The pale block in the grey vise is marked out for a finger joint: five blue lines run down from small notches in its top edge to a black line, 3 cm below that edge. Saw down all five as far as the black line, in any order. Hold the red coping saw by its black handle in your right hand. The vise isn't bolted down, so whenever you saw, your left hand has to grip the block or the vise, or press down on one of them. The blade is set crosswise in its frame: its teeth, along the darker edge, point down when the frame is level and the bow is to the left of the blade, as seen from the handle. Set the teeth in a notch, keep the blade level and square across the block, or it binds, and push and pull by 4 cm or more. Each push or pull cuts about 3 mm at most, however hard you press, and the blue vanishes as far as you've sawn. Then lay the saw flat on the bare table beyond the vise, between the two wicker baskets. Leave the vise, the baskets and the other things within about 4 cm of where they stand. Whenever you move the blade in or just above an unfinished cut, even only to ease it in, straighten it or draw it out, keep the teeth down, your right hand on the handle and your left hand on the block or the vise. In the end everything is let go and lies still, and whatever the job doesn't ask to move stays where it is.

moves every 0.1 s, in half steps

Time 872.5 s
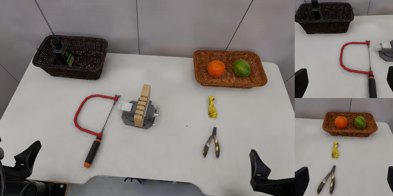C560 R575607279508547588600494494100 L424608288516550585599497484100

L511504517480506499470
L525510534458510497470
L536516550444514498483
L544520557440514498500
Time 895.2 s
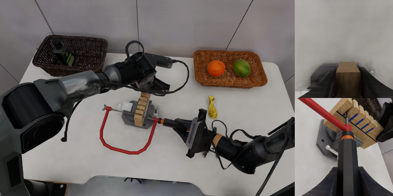C560 R528648314428539558518430569024 L501647350506594534597502477026

R557452482
R553446482502498500490
R539464491
R526482498
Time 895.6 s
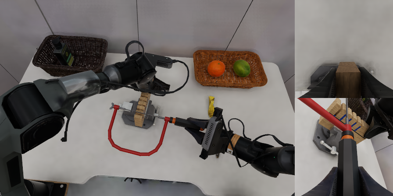C560 R535641311427537558519430569024 L501647350506594534597502477026

R517500519
R517506537
R512506533
R508504522
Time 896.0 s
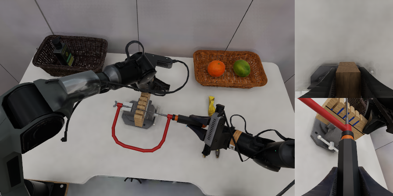C560 R537642315427538557518430569024 L501647350506594534597502477026

R503498510
R503496508
R503496508
R503496508
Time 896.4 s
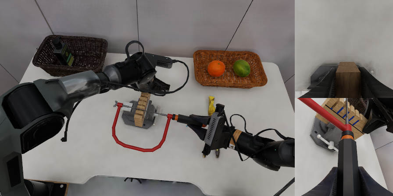C560 R537642315428538557518430569024 L501647350506594534597502477026

R502496506
R500498504
hold
hold
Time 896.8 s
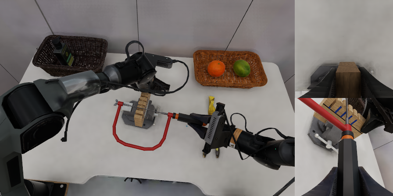C560 R538641316428538558518429568024 L501647350506594534597502477026

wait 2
R503498482
R508496465500500498490
R509502463
R508508467
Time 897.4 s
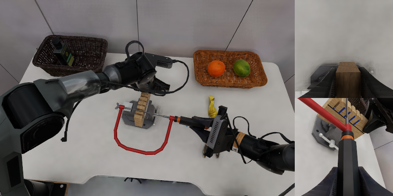C560 R539641313428538558517429568024 L501647350506594534597502477026

R507518481498500498490
R507524487
R503536490494500498490
R501544492492502497490
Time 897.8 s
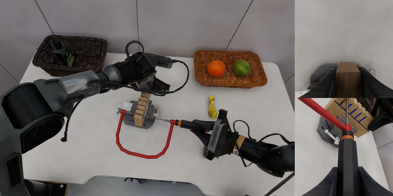C560 R540645311428540557515429569024 L501647350506594534597502477026

R464536503494502498490
R428528509
R413520514
R417516516496506498490
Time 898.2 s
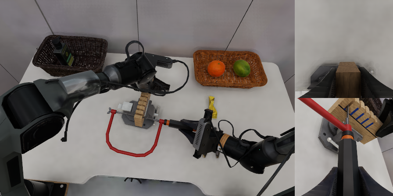C560 R531649314428540556515430569024 L501647350506594534597502477026

R446516508496504498490
R472514506
R528514492
R569512481
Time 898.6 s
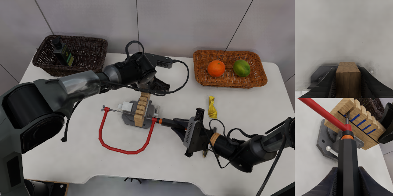C560 R526649315428539557516430569024 L501647350506594534597502477026

R588512472
R590512470496502496490
R560510474
R535506481
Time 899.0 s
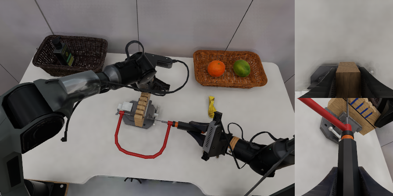C560 R539650312428540557516429569024 L501647350506594534597502477026

R480506497
R436508509
R417508514
R419510516496502496490
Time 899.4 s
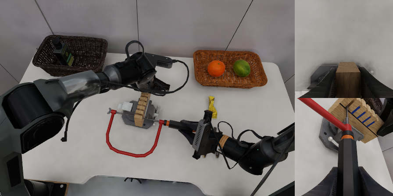C560 R529650314428540557516429569024 L501647350506594534597502477026

R447512510496502496490
R470510504496502496490
R498506496496502496490
R516500493496502496490
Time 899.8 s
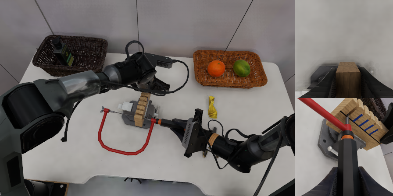C560 R524650315429540557516429569024 L501647350506594534597502477026

R537480487496502498490
R555460482498500500490
R559450478
R556446476498500502490
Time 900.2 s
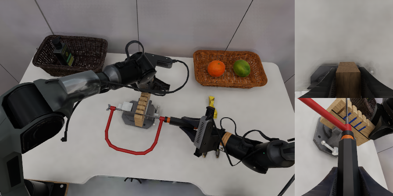C560 R531644314428539558516428568024 L501647350506594534597502477026

R541468483
R528488492
R519504515
R516510533
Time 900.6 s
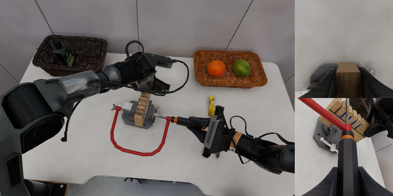C560 R537641313428539557516429569024 L501647350506594534597502477026

R510510527
R507506514
R504500506
R502498504
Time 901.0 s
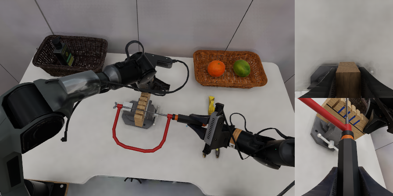C560 R537642315428539557516429569024 L501647350506594534597502477026

R502498504
R502498504
R502498504
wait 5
R510504499
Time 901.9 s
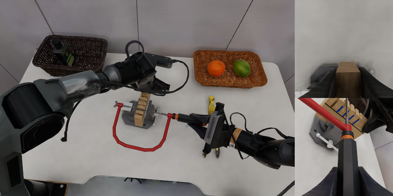C560 R538642316428539558517429569024 L501647350506594534597502477026

R518508497
R520516495498500498490
R515524491
R472524500
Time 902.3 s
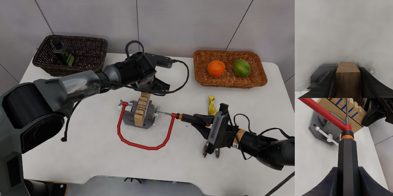C560 R541643316429539559518430569024 L501647350506594534597502477026

R432518509
R413516512
R415518514498500494490
R445516512496502494490
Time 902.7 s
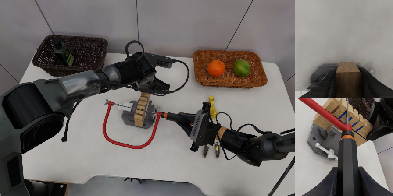C560 R528645319428539558518430569024 L501647350506594534597502477026

R470514506497502492490
R524514492498500494490
R565512481498498494490
R588512474498498494490
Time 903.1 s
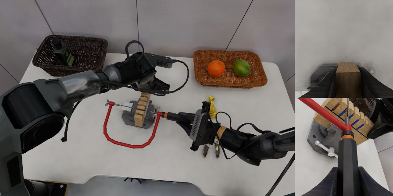C560 R531646319429540558517430569024 L501647350506594534597501477026

R590510470
R560510476
R533506482
R478506496
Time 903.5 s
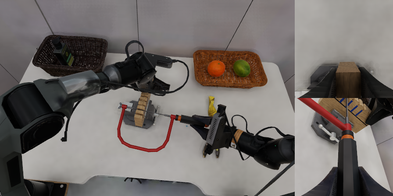C560 R540646317429540558517430569024 L501647350506594534597501477026

R434508507
R415512512
R415516514
R445516510496502494490
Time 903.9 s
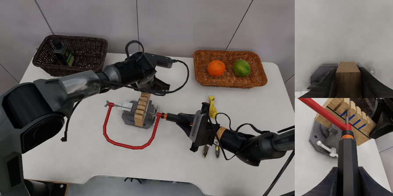C560 R528646319428540558517430570024 L501647350506594534597501477026

R470514506498500494490
R525516490498500494490
R565514479498498494490
R586514472498498494490
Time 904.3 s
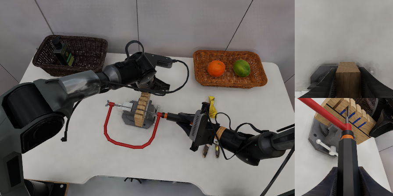C560 R529647319429540558517430569024 L501647350507594534597501477026

R590512470
R562510474
R535510479
R477512494
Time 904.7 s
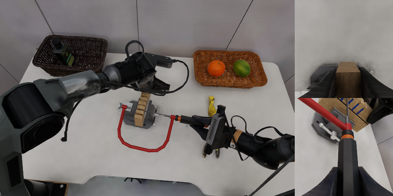C560 R540647317429540558517430569024 L501647350507594534597501477026

R434512505
R415516510
R415518512
R444518508498500494490
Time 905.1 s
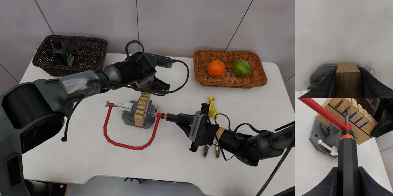C560 R528648319429539558518430569024 L501647350507594534597501477026

R470518502498500494490
R523518488498498494490
R565516477497498492490
R586516470496498494490
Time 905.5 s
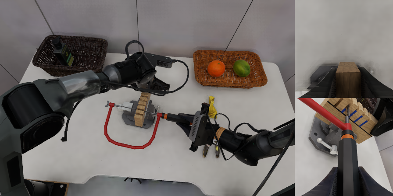C560 R529648319429539558517430569024 L501647350507594534597501477026

R590516468496498494490
R560512474496498496490
R532510478
R475510492
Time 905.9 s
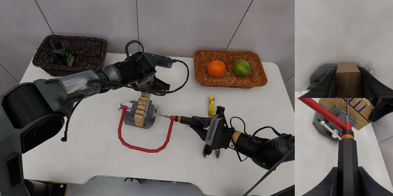C560 R541649317429540558517430569024 L501647350507594534597501477026

R434512503
R412514508
R415518510496500494490
R442518506498500494490
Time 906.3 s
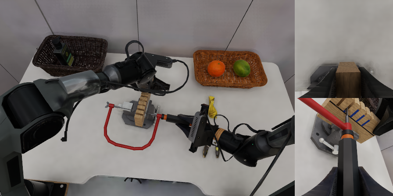C560 R528650319429540558518431570024 L501647350507594534597501477026

R468516502498498494490
R523512488498498494490
R565510477500496494490
R584510470498496494490
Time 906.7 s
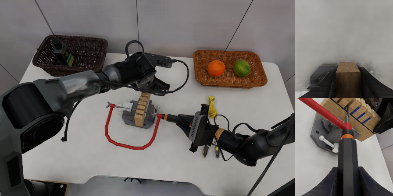C560 R530650319429540558518431570024 L501647350507594534597501477026

R588506468498498494490
R558506472498496496490
R530504478
R505482484
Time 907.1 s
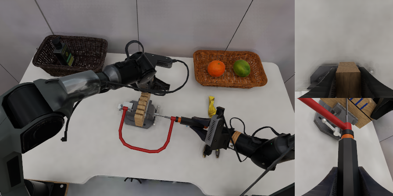C560 R541650317430541558517430570024 L501647350507594534597501477026

R491464489
R485446491502498500490
R481438493502498502490
R482458499
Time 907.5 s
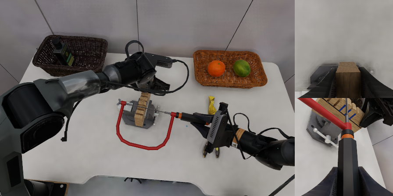C560 R540641317429538559519429568024 L501647350507594534597501477026

R484482503
R493506515
R502516528
R504516524
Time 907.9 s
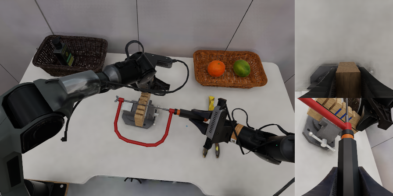C560 R539640320429538559519430569024 L501647350507594534597501477026

R501514512
R498508500
R498508498
R498506498
R498506498
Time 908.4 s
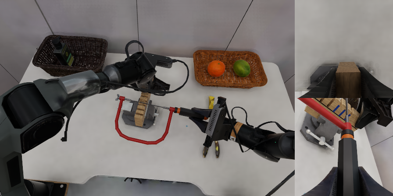C560 R539641321429538559519430569024 L501647350507594534597501477026

R498506498
R500504498
hold
hold
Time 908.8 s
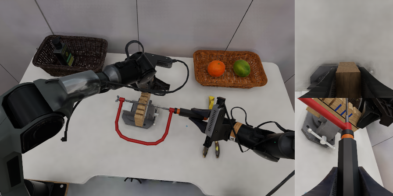C560 R539642321429539558518430569024 L501647350507594534597501477026

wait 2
R503498482500500496490
R506494466498502494490
R509500463498502494490
R512508469
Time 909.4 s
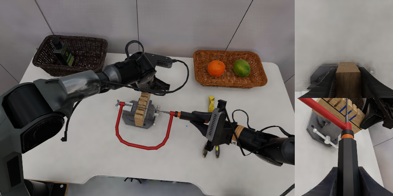C560 R540641317430541558515429569024 L501647350507594534597501477026

R511520481
R509526489498502498490
R503536492496500498490
R501546492
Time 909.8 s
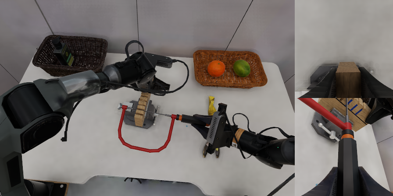C560 R541646316431544558514430570024 L501647350507594534597501477026

R466542500
R428530507
R411516512
R415514512
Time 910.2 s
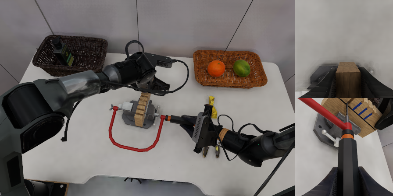C560 R533650318430543557514430570024 L501647350507594534597501477026

R444512508
R468510504
R526508492
R567506483
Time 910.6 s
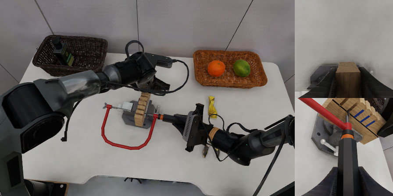C560 R528651320431543558515430570024 L501647350507594534597501477026

R588506474
R590502468
R560502474
R535502479
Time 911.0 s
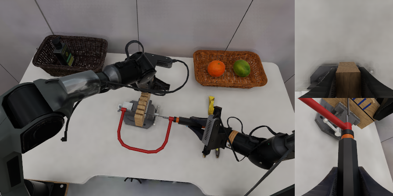C560 R540651317431543558515430570024 L501647350507594534597501477026

R509482485
R497462490
R489446493498502502490
R484436495500502504490
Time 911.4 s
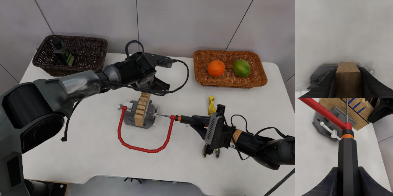C560 R540645316431543558515430569024 L501647350507594534597501477026

R484452503
R489474509
R498496522
R505504536
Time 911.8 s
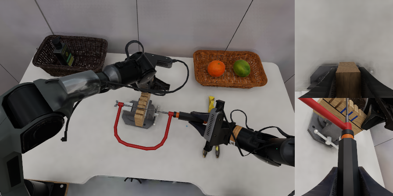C560 R539641318430542558515429569024 L501647350507594534597501477026

R506506530
R505504516
R502500504
hold
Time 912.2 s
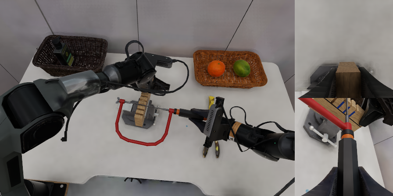C560 R539642321431542558515430569024 L501647350507594534597501477026

hold
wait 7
R512510497
R528522492498500498490
R488524499
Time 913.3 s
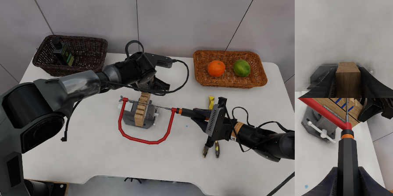C560 R541643321432542560517430569024 L501647350507594534597501477026

R440520506
R415516514
R417514516
R445514512
